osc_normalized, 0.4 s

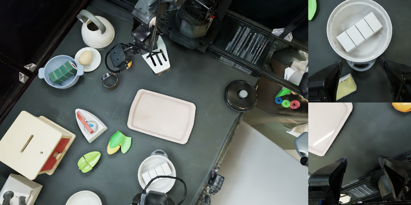R 19 -224 126, -10 -4 -99, 78 -62 -6, 59. L -166 130 47, 19 -50 -84, -93 -37 1, 68. Camera -101 10 698, 11 -20 -97, -87 -49 0

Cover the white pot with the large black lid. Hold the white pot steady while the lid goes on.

[-0.277, -0.079, -0.010, -0.027, 0.022, -0.155, -0.72, 0.000, 0.000, 0.000, 0.000, 0.000, 0.000, -1.00]
